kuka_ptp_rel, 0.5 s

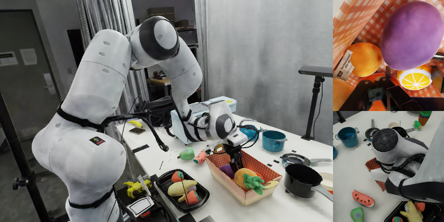R joints 28 37 -20 -122 -13 165 81, 586 56 47, 16 -21 -96, 81 58 1, 62. Camera 34 -410 614, 41 85 -33, 87 -47 -13

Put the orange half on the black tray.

PTP_REL {A1 -0.33, A2 0.05, A3 0.27, A4 0.07, A5 -0.50, A6 0.05, A7 0.37}
